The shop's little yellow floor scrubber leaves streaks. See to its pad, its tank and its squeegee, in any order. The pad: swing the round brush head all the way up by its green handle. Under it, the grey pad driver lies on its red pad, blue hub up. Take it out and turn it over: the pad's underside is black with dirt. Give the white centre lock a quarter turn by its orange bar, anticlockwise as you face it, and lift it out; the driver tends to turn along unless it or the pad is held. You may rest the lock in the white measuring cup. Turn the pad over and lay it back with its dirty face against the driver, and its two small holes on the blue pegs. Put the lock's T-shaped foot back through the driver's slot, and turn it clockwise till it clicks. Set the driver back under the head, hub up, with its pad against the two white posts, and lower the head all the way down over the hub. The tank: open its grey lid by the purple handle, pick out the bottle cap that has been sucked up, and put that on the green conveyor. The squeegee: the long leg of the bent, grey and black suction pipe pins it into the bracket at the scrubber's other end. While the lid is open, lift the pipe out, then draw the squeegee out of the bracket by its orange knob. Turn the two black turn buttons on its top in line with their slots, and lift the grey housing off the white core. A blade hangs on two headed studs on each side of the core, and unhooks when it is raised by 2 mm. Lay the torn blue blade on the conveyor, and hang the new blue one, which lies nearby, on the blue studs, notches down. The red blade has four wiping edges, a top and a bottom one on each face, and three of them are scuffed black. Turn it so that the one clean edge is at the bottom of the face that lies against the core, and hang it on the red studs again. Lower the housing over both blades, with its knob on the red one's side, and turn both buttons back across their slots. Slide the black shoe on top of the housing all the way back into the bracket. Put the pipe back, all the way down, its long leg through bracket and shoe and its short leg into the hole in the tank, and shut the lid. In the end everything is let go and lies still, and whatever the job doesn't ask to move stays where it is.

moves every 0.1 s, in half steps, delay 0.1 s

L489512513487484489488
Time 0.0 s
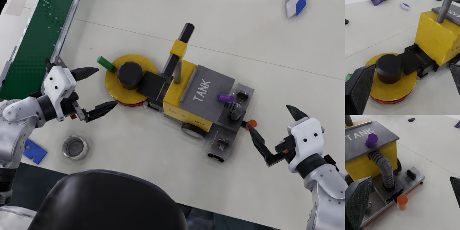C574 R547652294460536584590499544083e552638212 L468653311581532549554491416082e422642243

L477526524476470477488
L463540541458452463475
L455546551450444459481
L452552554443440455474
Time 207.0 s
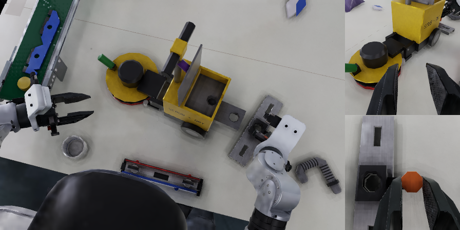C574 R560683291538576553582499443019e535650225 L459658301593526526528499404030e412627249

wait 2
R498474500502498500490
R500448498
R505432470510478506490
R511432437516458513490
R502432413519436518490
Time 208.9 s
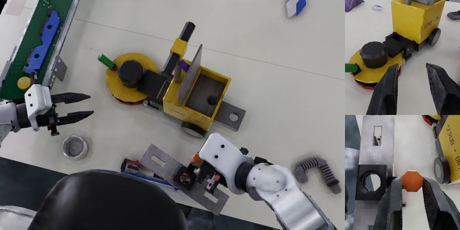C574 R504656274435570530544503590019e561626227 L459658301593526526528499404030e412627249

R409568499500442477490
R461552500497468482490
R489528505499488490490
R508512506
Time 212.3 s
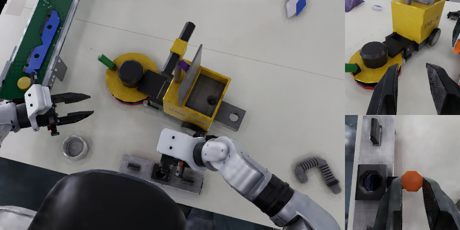C574 R496677279437576516526502597019e555633241 L459658301593526526528499404030e412627249

R499506494
R499504494
R501504496
R501504496
R501504496498502499514
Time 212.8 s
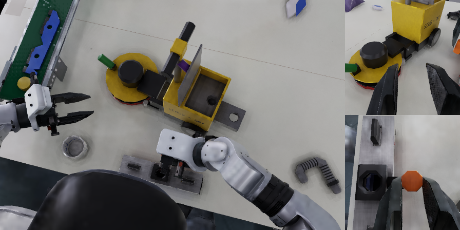C574 R495677279436575516525501597019e555633240 L459658301593526526528499404030e412627249

R501506496498502499510
R499502496498500499506
hold
hold
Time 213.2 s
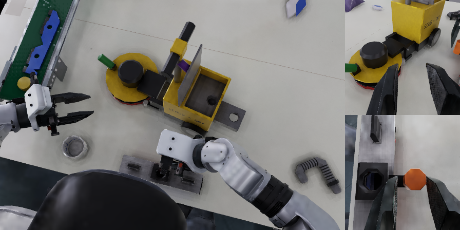C574 R496678278437576515527502596028e555633240 L459658301593526526528499404030e412627249

hold
R514482497
R529464493502498500500
R542454485509482496500
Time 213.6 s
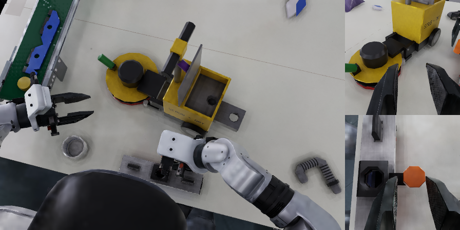C574 R498676277438577515526502597028e557630240 L459658301593526526528499404030e412627249

R544456476514464490500
R543468474518442483504
R536478472517428477500
R531492476511422472506
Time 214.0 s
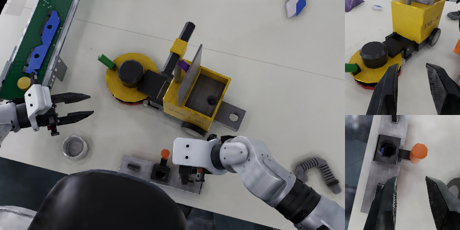C574 R505669273442581504496492600031e561623239 L459658301593526526528499404030e412627249

R530502480509422469500
R522510482507422469505
R518514483504422468500
R514514484506422467500
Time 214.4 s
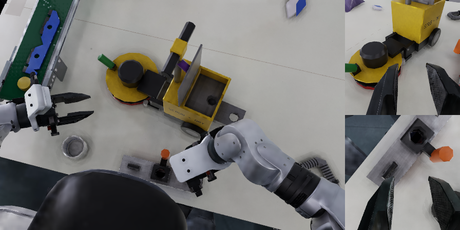C574 R508669269460590484449493585036e560619246 L459658301593526526528499404030e412627249

R513514484509422469500
R511510485509430477500
R511506485510440483500e484476533
R510502491506464490500e493476520
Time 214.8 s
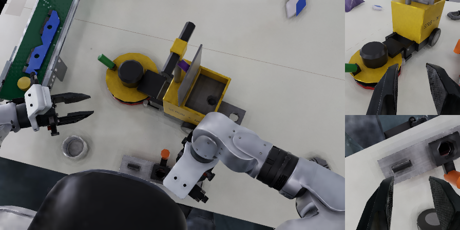C574 R509671267483596476416499555037e556618253 L459658301593526526528499404030e412627249

R505502495503484495500
R503504495
hold
R501500504
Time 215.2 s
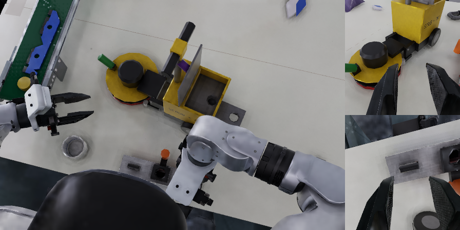C574 R510671265487596476412500548037e555616255 L459658301593526526528499404030e412627249

R501500504
R501500504
R501500504
R501500504
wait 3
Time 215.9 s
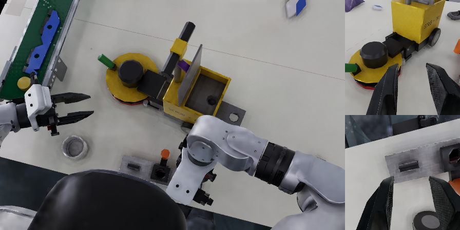C574 R510671266487596476413500549037e555616255 L459658301593526526528499404030e412627249

hold
R498512499502500500500
R497522495504500499500
R496530493506500499500
R498528490
R496520491e497498505
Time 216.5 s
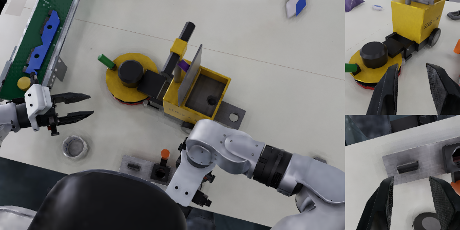C574 R510675266487597480413499549037e555617255 L459658301593526526528499404030e412627249

R496518491e497496505
R497518488
R497520486
R498520490
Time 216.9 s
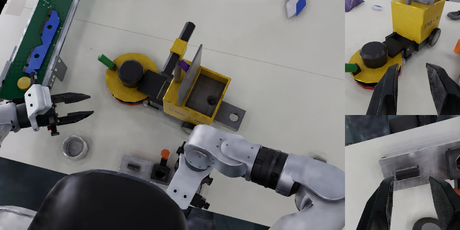C574 R509677265487597480412498548037e554618255 L459658301593526526528499404030e412627249

R498514492
R500508494
R501504496500500500482
R500504494500500500482
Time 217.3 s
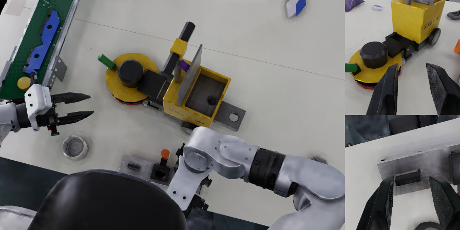C574 R509679265487597480412498548030e554618255 L459658301593526526528499404030e412627249

R500504494500500500489
R500504494498500500493
R500502494498500500493
R500502494498500500493
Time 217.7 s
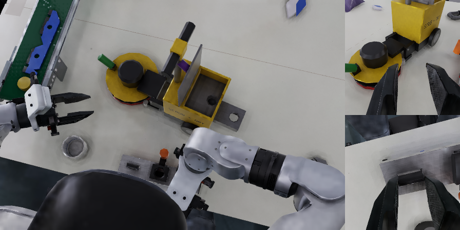C574 R509679265487597481412498548026e554619255 L459658301593526526528499404030e412627249

R499502494
R499502494
R500502494
R500502494
R499502494
R499502494
R500502494
R500502494
R499502494495518503490
R499502494489538507490
R497502495486556512490
R497502495485564514490
R495500497486568518490
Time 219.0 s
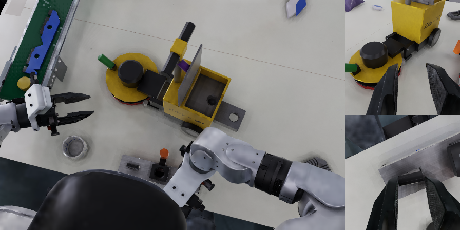C574 R509679265479596481426497567026e556619251 L459658301593526526528499404030e412627249

R495500497486568518490
R496500499488568519490
R494500500490568519490
R494500500493568520490
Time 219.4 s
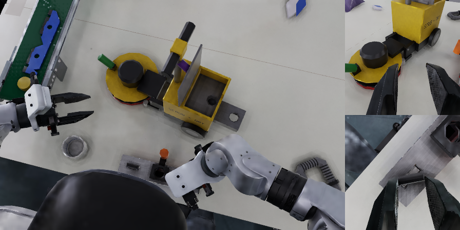C574 R509679265460591489464496593026e560621243 L459658301593526526528499404030e412627249

R492500500495568522490
R494498501497568521490
R495498503499568521490
R497498505501568520490
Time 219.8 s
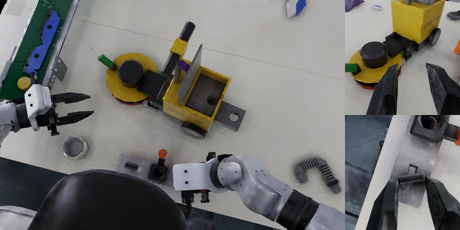C574 R508679264447584507505495600026e563623233 L459658301593526526528499404030e412627249

R500498506503568520490e499520432
R501498506503564518490e496520435
R503498505502558516490
R504496507502536510490
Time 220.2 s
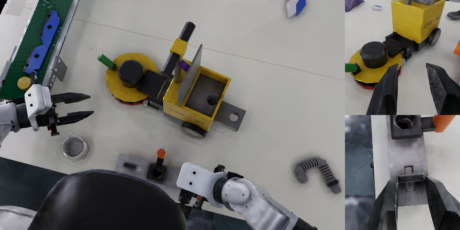C574 R507679265444577530543496590026e563626223 L459658301593526526528499404030e412627249

R503498503501516504490
hold
hold
hold
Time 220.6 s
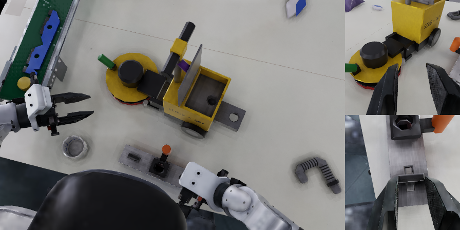C574 R508679265445576534549497587026e562626220 L459658301593526526528499404030e412627249

R500498500500502500514
R500498500500500500511
R498500499500500500508
R495500495
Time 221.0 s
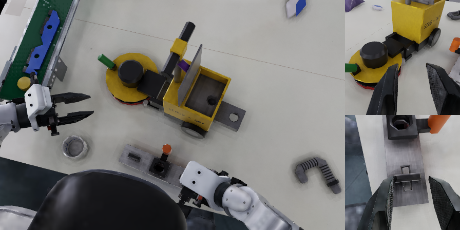C574 R508679266446576535550495586036e562626220 L459658301593526526528499404030e412627249

R497500495
R497500497
R506480492498496500500
R515462488498492499500
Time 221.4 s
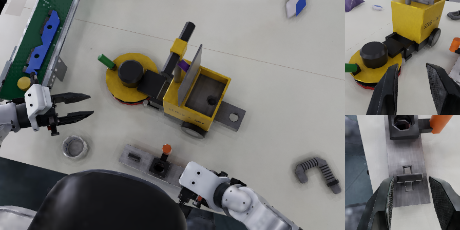C574 R508678265446577534550496587036e562626222 L459658301593526526528499404030e412627249

R489446499491472488500
R454444514482452480500
R431458512483436467500
R439484489480432454500
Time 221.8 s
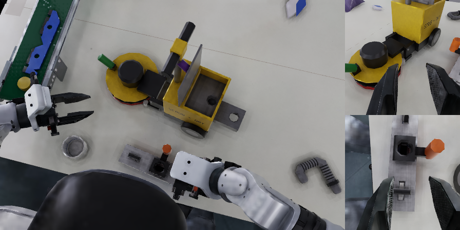C574 R500667269446582518524495597036e559623237 L459658301593526526528499404030e412627249

R448504484491430449500
R457514493499430449500
R459520502508428459500
R458518515515424469500
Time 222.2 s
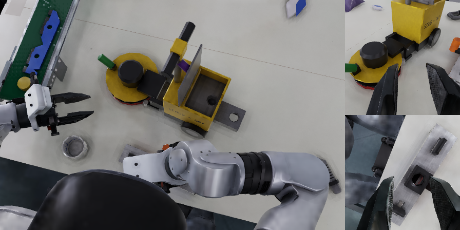C574 R490666266464593497481496598036e546619261 L459658301593526526528499404030e412627249

R464520522512420481500
R464518528509416487500
R468518535504414493500
R471514540499412496500
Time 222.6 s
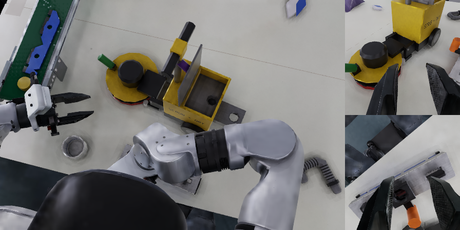C574 R482669268481597485430497571036e532609270 L459658301593526526528499404030e412627249

R483510546496422499500
R487504545494430500500
R495500536500458500500
R499496527502484500500
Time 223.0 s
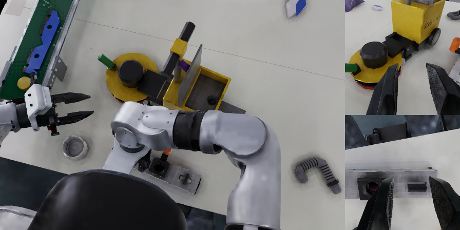C574 R480671272490596474408501539036e526609272 L459658301593526526528499404030e412627249

R501494518
R498494515
R495494512
R495494512
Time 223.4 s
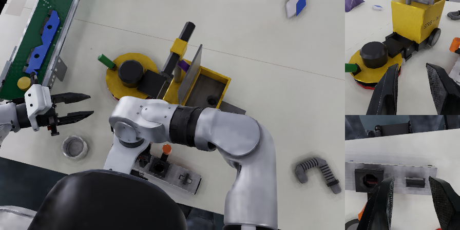C574 R480672273491596473406502535036e524610272 L459658301593526526528499404030e412627249

R495494512
R496494509
R498496507
hold
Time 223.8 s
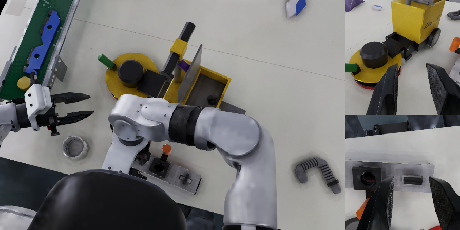C574 R480671274491596474407501536036e524609272 L459658301593526526528499404030e412627249

hold
hold
hold
R500512508502510501500
R500522515502518501500
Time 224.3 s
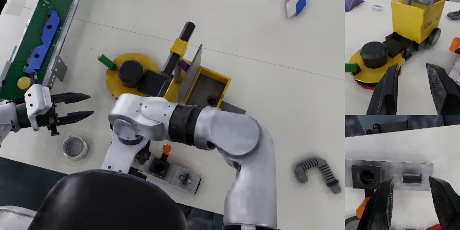C574 R480671275491596474407500536036e524609272 L459658301593526526528499404030e412627249

R500526516502522501500
R503526512502518500500
R503524505500514500500
R503524503500510498500
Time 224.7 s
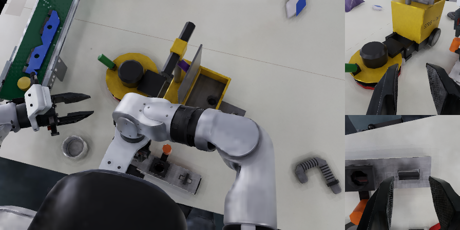C574 R479674277487596477411499545036e524611272 L459658301593526526528499404030e412627249

R502518501500508498500
R502518500
R503520497
R501522496
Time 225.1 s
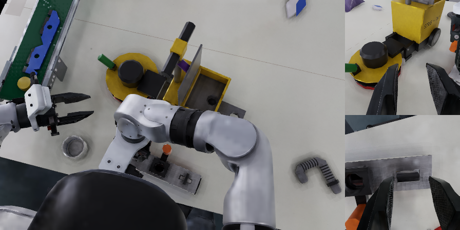C574 R479677278486597478413499549036e524613271 L459658301593526526528499404030e412627249

R503516495
R503512495
R503508497
R503508497500500498482
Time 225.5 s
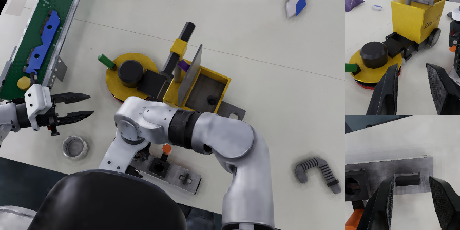C574 R479678277486597478413499549036e523614271 L459658301593526526528499404030e412627249

R503506497500500498482
R503506495498500500489
R503506495498500500493
R503504497500500500493
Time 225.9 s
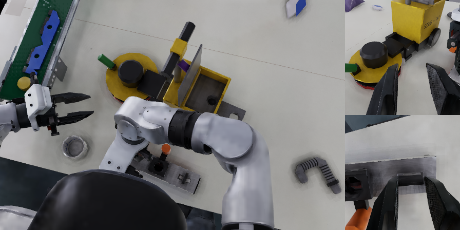C574 R479678277487597478413499549026e523614271 L459658301593526526528499404030e412627249

R503504497500500498493
R503504497
R503504497
R503504497
R503504497
R503504497
R503504497
R503504497
R503504497
R501504498495520503490
R501504498491540506490
R499504496486558510490
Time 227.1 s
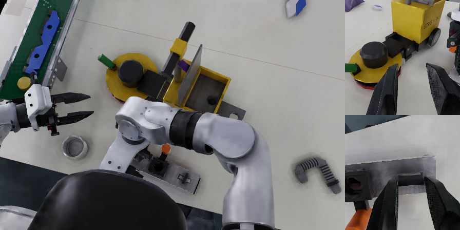C574 R479679277482596478417498556026e525615271 L459658301593526526528499404030e412627249

R499504496486566510490
R500504498486570512490
R497502497487570514490
R497502497489570515490
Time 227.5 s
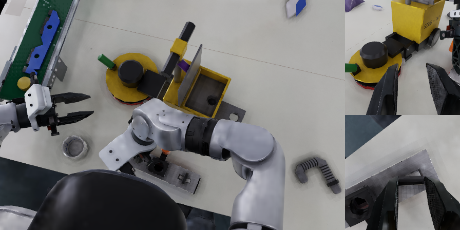C574 R479679277468593480441497581026e531618269 L459658301593526526528499404030e412627249

R497502497490570517490
R498502499494570516504
R496500499494568518500
R500500500498568517490
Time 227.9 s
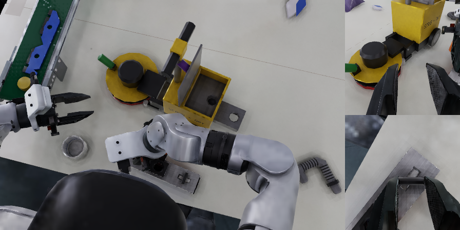C574 R478679278450587495485497599026e538625263 L459658301593526526528499404030e412627249

R502500500498568517490
R502500501500568515490
R504500501502566514490
R509500502503562512504
